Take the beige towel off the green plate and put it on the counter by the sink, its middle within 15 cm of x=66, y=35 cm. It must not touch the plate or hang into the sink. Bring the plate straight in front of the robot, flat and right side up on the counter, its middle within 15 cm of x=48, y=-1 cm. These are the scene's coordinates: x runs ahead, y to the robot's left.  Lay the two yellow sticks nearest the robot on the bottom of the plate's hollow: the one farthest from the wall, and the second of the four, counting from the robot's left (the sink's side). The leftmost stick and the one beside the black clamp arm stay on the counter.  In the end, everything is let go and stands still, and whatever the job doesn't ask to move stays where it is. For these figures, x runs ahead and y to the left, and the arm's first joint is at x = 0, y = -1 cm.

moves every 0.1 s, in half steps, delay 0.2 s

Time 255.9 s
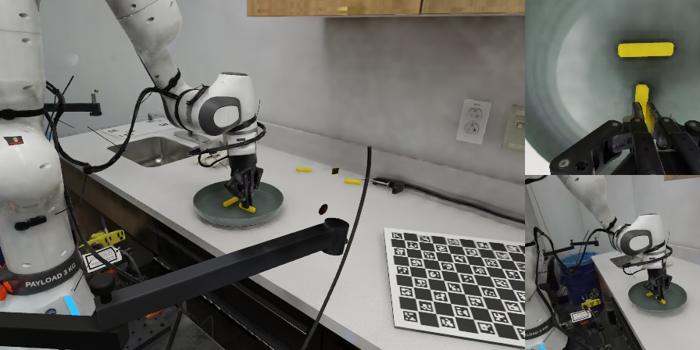C522 R489616472506600504563494577011e420474410

R498506507
R498506507
R498506507
R498506507
R497506505
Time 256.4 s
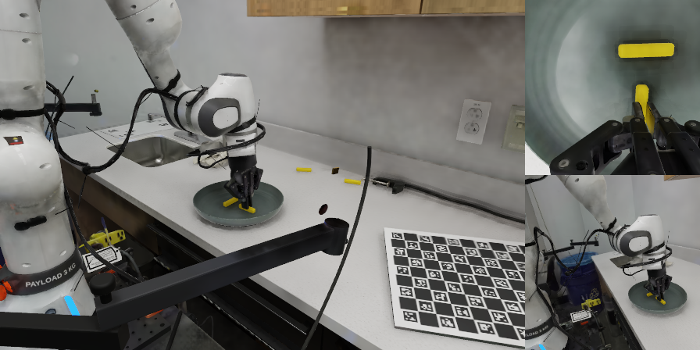C522 R489617472506600504563493577011e421474410

R498506504
R498506501
R500506500
R500506500
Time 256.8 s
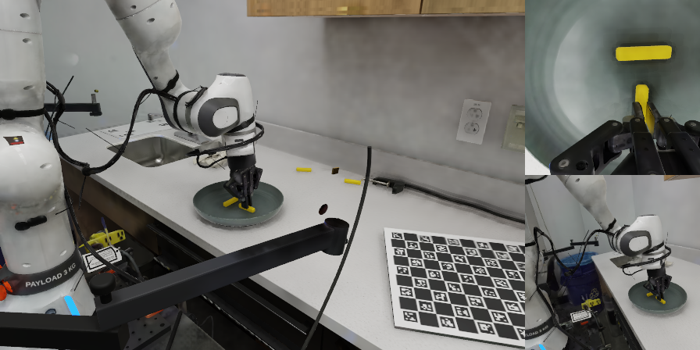C522 R488617473507600504564493577011e421474410

R500506500
R500504500498500501540
R500502500498500501540
R499486498498500501540
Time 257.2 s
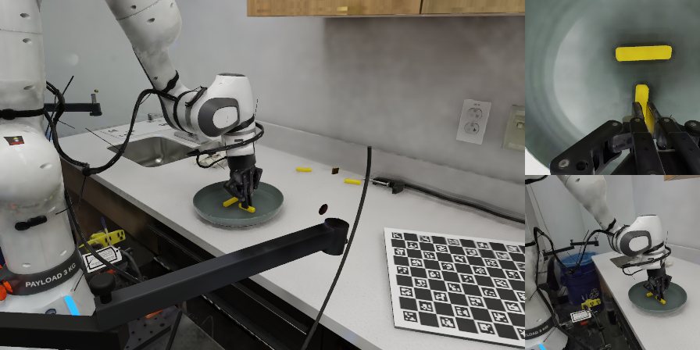C522 R488617473507600504564493577011e421474410

R502464499499500498540
R499422496500500497540
R498384491499500498540
R493348485499500498539
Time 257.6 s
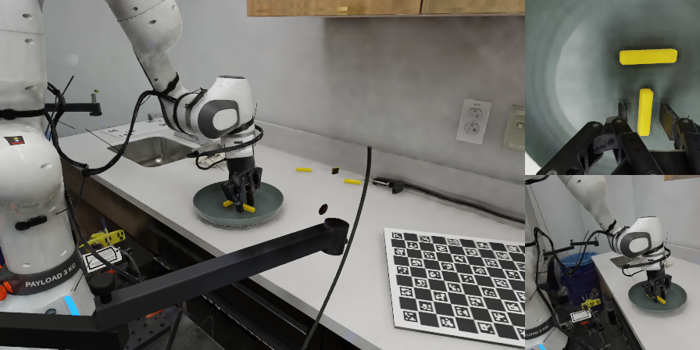C522 R488618473506600503564494577045e420474410

R488326482500500500529
R485342481500500500520
R482370484501498502510
R484414490
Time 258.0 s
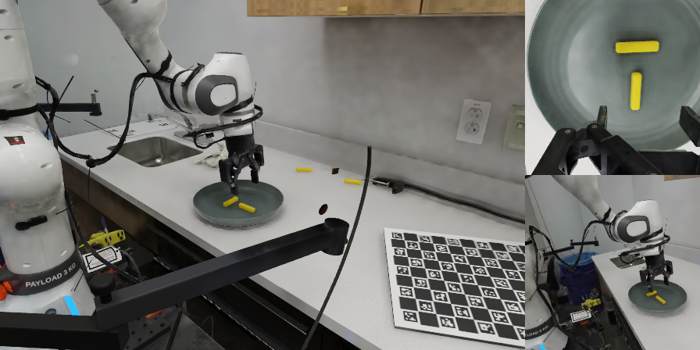C522 R488602471508600502564494577082e412471404

R485448494
R487470497
R490478498502498506500
R490478498502498506500
